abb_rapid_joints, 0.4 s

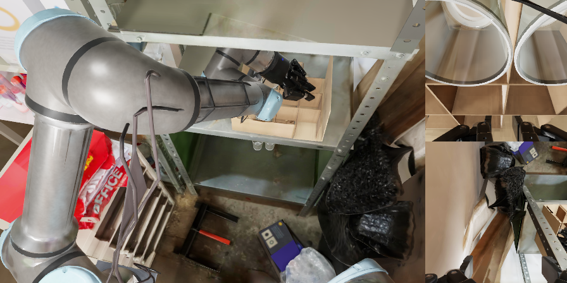R joints 44 -127 110 -95 -69 -42, 376 -370 425, 50 0 -87, 0 100 0, 87. L joints 61 -47 92 -165 -134 50, 629 -103 75, -3 -78 -62, 100 -3 -1, 30. Camera 72 -1 751, 46 19 -87, 20 -97 -11
T_ROB_R: MoveAbsJ [44.0,-126.8,110.1,-95.1,-69.2,-41.9], vmax, fine, tool0;
T_ROB_R: g_MoveTo 86.9;
T_ROB_L: MoveAbsJ [61.0,-46.5,92.1,-165.4,-134.3,50.2], vmax, fine, tool0;
T_ROB_L: g_MoveTo 29.8;

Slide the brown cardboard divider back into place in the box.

T_ROB_R: g_MoveTo 87.6;
T_ROB_L: MoveAbsJ [60.3,-46.4,91.9,-165.1,-133.1,50.2], vmax, fine, tool0;
T_ROB_L: g_MoveTo 30.2;
